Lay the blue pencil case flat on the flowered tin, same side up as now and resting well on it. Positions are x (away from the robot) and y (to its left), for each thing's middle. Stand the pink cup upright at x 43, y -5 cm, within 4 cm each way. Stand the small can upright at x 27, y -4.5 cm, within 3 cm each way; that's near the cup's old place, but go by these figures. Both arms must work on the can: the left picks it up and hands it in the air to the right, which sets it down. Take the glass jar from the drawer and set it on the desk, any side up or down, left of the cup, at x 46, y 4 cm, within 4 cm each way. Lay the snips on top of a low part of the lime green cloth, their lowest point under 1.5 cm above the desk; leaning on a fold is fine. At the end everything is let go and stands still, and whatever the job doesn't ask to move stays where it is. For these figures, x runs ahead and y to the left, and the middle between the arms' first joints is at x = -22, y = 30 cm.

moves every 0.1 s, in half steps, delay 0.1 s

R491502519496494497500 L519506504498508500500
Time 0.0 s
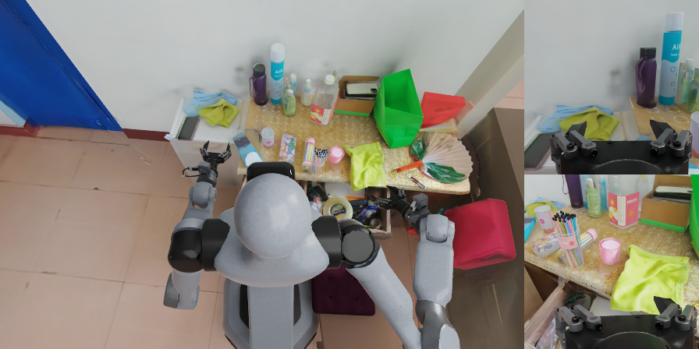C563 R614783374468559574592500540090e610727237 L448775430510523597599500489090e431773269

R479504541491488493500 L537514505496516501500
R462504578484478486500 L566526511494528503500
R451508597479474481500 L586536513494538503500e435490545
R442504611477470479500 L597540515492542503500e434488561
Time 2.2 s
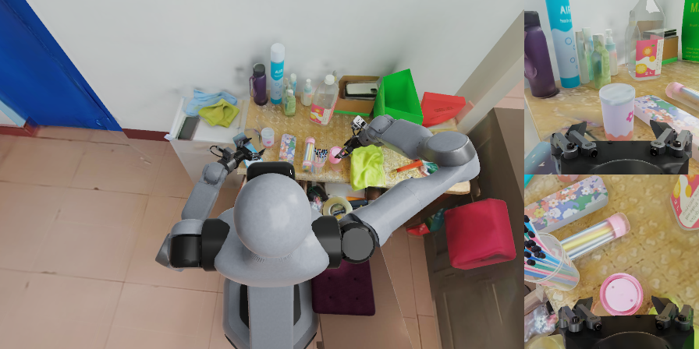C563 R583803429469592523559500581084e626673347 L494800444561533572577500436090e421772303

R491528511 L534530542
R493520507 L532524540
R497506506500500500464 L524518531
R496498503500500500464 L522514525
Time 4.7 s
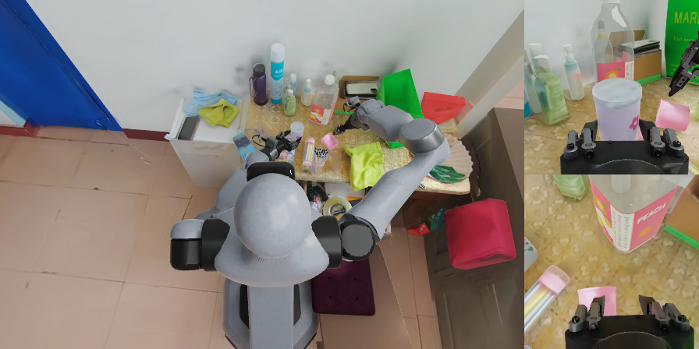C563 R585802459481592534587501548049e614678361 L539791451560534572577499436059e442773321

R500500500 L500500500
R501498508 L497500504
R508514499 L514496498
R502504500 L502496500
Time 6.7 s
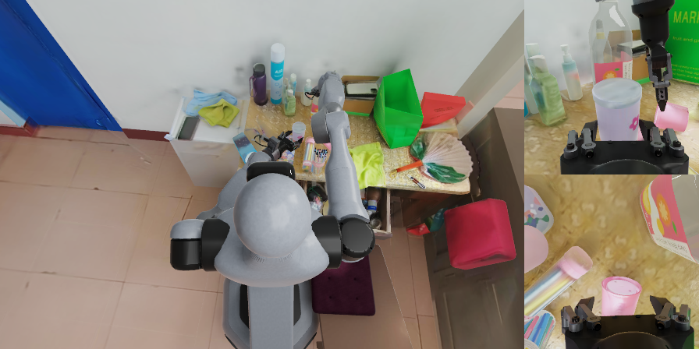C563 R574801455516598489574496567080e553688384 L539791451560534572577499436059e443773321

hold
hold
R505516495
R509534493
R510550487
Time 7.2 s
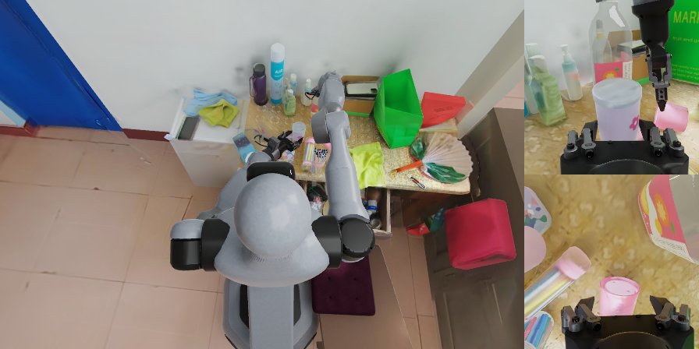C563 R574802455516598490574495567080e553689384 L539791451560534572577499436059e443773321

R511554488
R505540495
R504528497
R502516500
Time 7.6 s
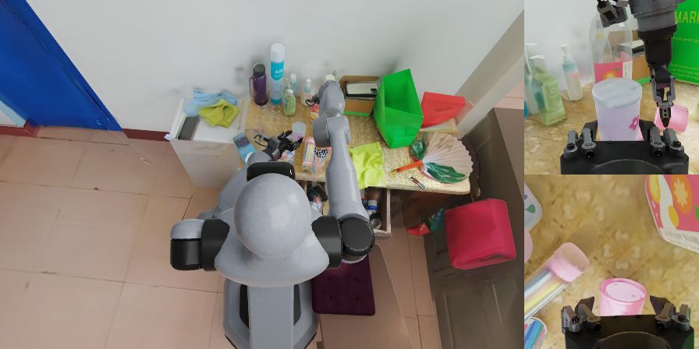C563 R576811453516598489574495567080e554695384 L539791451560534572577499436059e443773321

R504514499
R502508500500500500468
R502502500500500500468
R500498500500500500476
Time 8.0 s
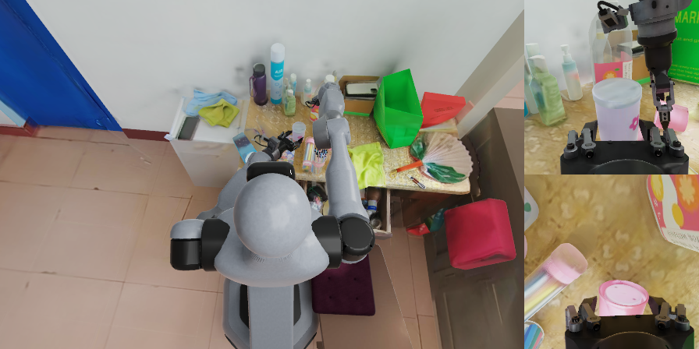C563 R576813453516598489574495567069e555696384 L539791451560534572577499436059e443773321

R502500500500500500484
R502500500500500500484
R500500500500500500484
R504476497505502505490
R505452495509504509490
R510434501522510517490
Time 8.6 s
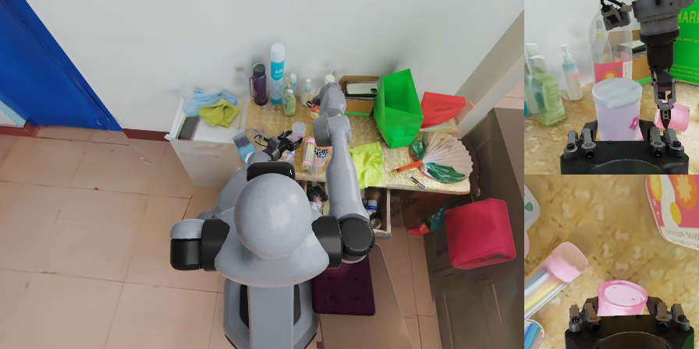C563 R576811453514599492574495567065e556691384 L539791451560534572577499436059e443773321

R514440502534516526490
R522464497540520531490e600376466
R516488502543518533490e622416461
R504502503545518534490
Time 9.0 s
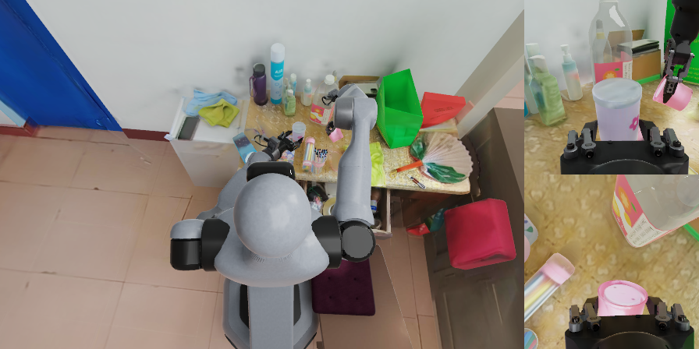C563 R581801458498598519581490557065e568667380 L539791451560534572577499436059e443773321

R503500510547518532490
R509500507546518528490
R511502507548518526490e597518469
R509502509550518526490e593538473
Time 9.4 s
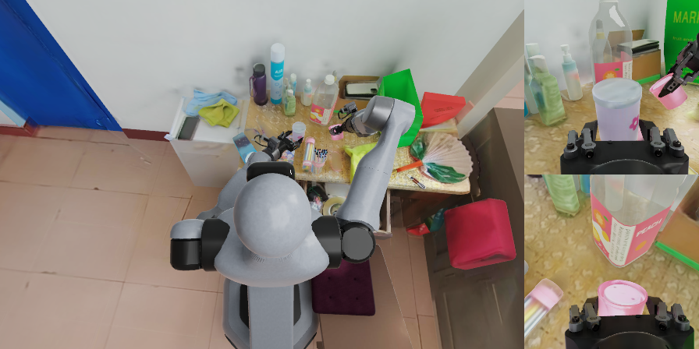C563 R583800463483583554589490544065e587663373 L539791451560534572577499436059e443773321

R509504509550518526490
R509508509549518522490
R511510509549518520490
R508532503534512514490e547602490
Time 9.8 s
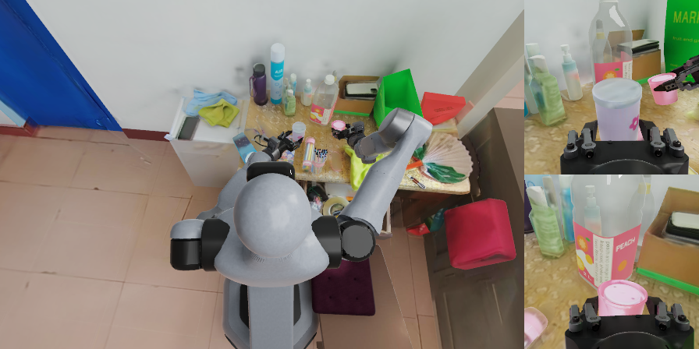C563 R585798468481549585596491526065e602677370 L539791451560534572577499436059e443773321

R508550501521508509490e542602484
R509534507513506506490
R501524504
R501504506e517516490
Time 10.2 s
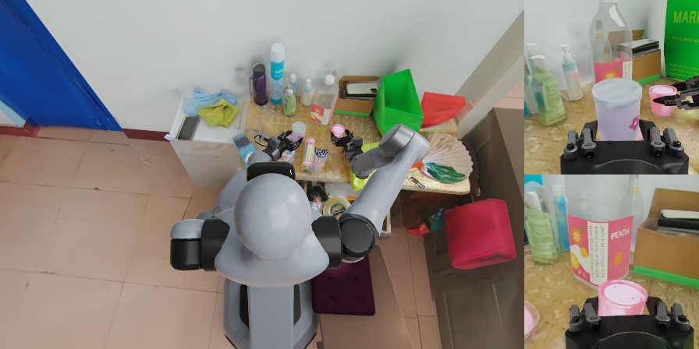C563 R586806467482540590597493522065e607690369 L539791451560534572577499436059e443773321

Re517508488
R504502499
hold
hold
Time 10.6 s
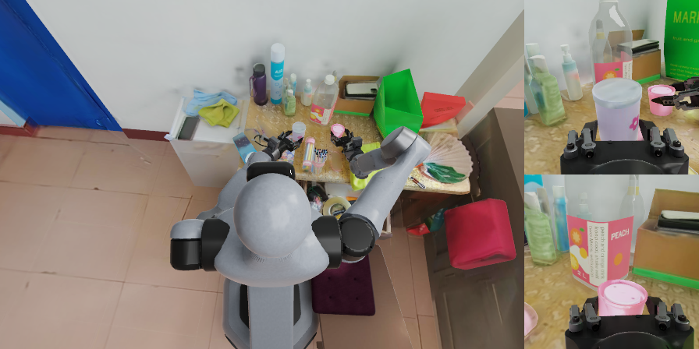C563 R586806468482539590597493522065e609692368 L539791451560534572577499436059e443773321

hold
R504500497498500500520
R504500497498500500520
R504476487496498499513
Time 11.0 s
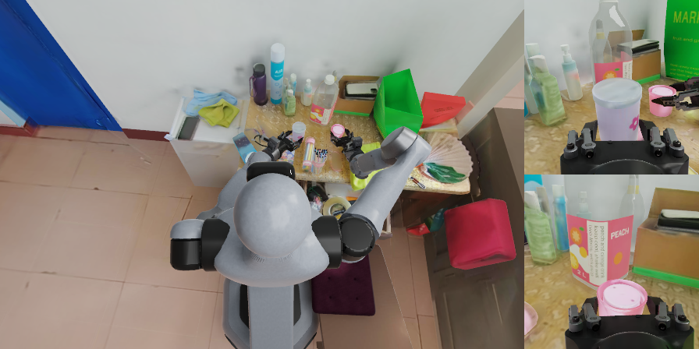C563 R586806468482540590597493522073e610691366 L539791451560534572577499436059e443773321

R503452477493494495500e552452455
R499414464485482490500e573406426
R491390451474476489500
R470382456470466484500
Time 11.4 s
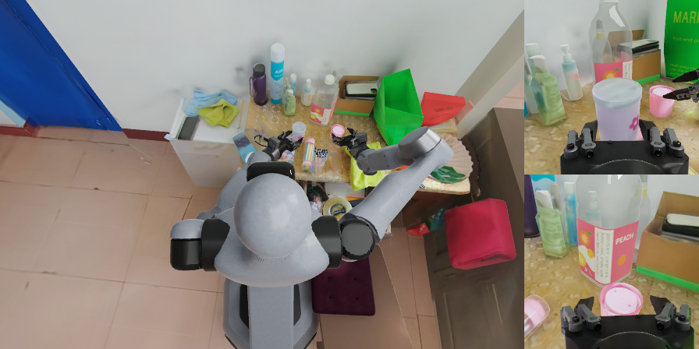C563 R587797461477551583594490532081e617679358 L539791451560534572577499436059e443773321

R455398454463462479500
R438410458463460477500
R419412465463458479500e450406489
R399434471467464480500e441432510
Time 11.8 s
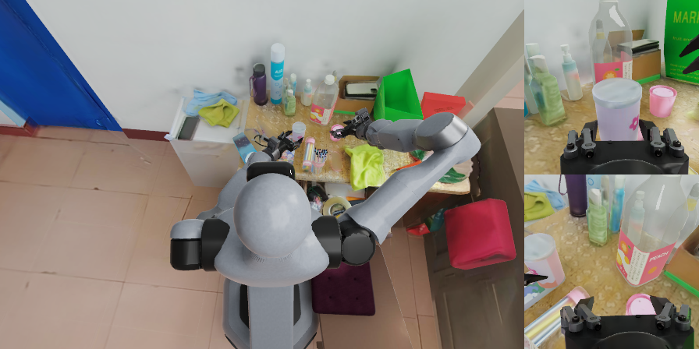C563 R574778448466578552577492563081e612652351 L539791451560534572577499436059e443773321

R383442487474470483500
R369458487476472485500
R374466493480476487500
R402478495485482490500e440490532
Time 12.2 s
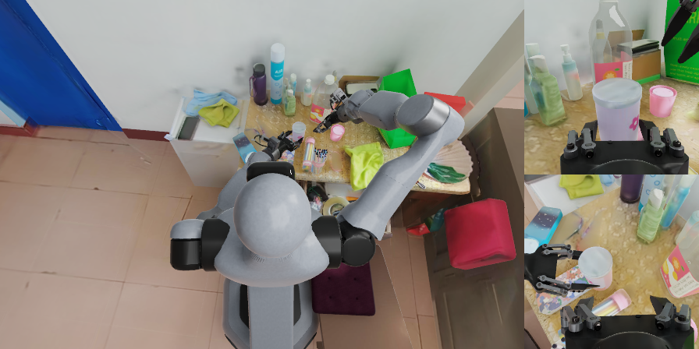C563 R554769445467589532564496576081e599643356 L539791451560534572577499436059e443773321

R429486497489486493500e459500524
R468492502496494499500
R486494504
hold
